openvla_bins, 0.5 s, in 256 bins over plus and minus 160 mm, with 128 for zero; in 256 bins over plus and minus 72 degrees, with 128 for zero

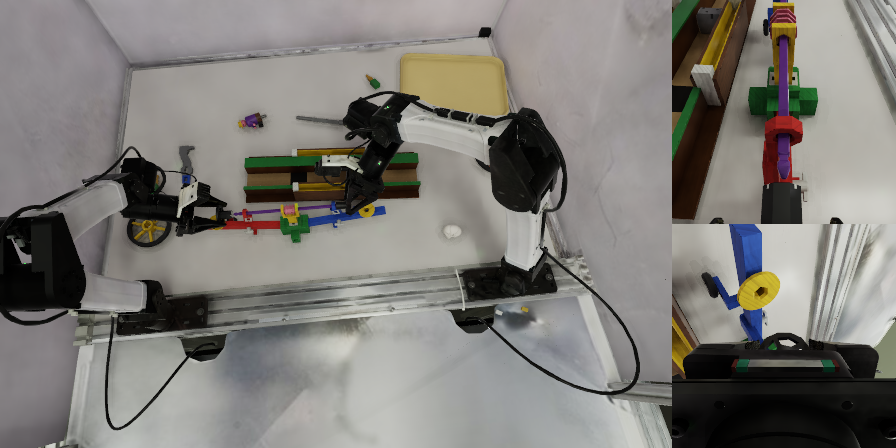R 31 -46 838, -44 75 50, 5 58 -82, 45. L -260 -20 842, 89 11 44, 7 92 -38, 46. Camera 885, -2 -36 -93

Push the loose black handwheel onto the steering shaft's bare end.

128 128 128 128 128 128 2 133 128 130 128 126 128 95
